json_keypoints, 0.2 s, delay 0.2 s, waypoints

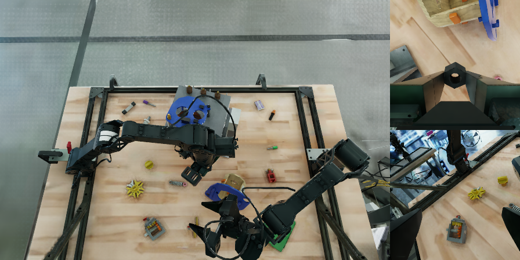R -198 15 206, 34 90 -27, 78 -43 -45, 80. L -16 -19 102, -3 -15 -99, -78 62 -7, 26. Camera -310 19 1023, 43 1 -90, 0 -100 -1
{"right": {"points": [-238.8, -93.7, 238.0, -236.9, 35.9, 228.6, -158.8, -6.9, 183.6]}, "left": {"points": [-12.4, -0.8, 220.9, -34.4, -4.7, 100.8, 1.4, -33.2, 103.9]}}

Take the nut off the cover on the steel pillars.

{"right": {"points": [-238.9, -93.5, 238.2, -237.6, 36.1, 228.2, -159.1, -6.5, 183.7]}, "left": {"points": [-29.0, -4.9, 172.0, -36.9, -2.1, 51.9, -22.0, -15.4, 52.3]}}
